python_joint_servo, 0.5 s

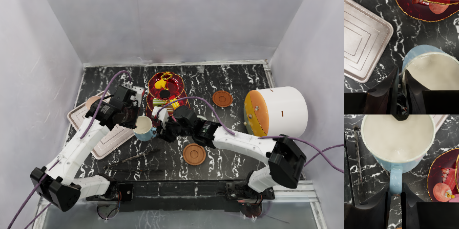R joints 58 85 59 -2 -17 -8, 204 86 181, 23 86 -46, 97 -26 0, 13. L joints -28 71 74 -62 -6 -10, 241 182 213, 50 -15 -85, -30 -96 -1, 6. Camera -161 9 965, 50 2 -86, -1 -100 -3
right.servo_j([1.007, 1.490, 1.027, -0.029, -0.293, -0.142])
right.gripper.move(0.013)
left.servo_j([-0.493, 1.246, 1.296, -1.087, -0.103, -0.180])
left.gripper.move(0.006)

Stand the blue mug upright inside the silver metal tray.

right.servo_j([1.007, 1.492, 1.023, -0.021, -0.287, -0.133])
right.gripper.move(0.050)
left.servo_j([-0.493, 1.244, 1.310, -1.067, -0.088, -0.186])
left.gripper.move(0.000)
